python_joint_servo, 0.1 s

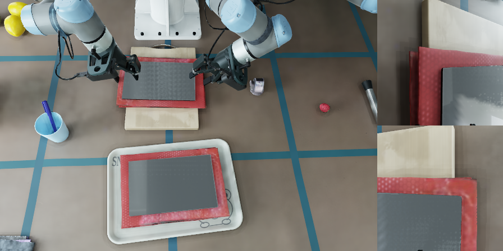R joints 23 -72 105 -66 109 80, 325 -140 40, 1 26 -96, -6 -96 -26, 66. L joints -27 -127 -96 47 -242 94, 339 98 50, -4 -64 -77, -5 -76 64, 61. Camera 850 2 799, -41 7 -91, 6 100 5
right.servo_j([0.409, -1.253, 1.830, -1.153, 1.894, 1.395])
right.gripper.move(0.066)
left.servo_j([-0.465, -2.224, -1.668, 0.828, -4.228, 1.642])
left.gripper.move(0.061)

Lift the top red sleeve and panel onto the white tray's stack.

right.servo_j([0.415, -1.253, 1.861, -1.180, 1.898, 1.392])
right.gripper.move(0.065)
left.servo_j([-0.471, -2.227, -1.693, 0.853, -4.223, 1.642])
left.gripper.move(0.060)
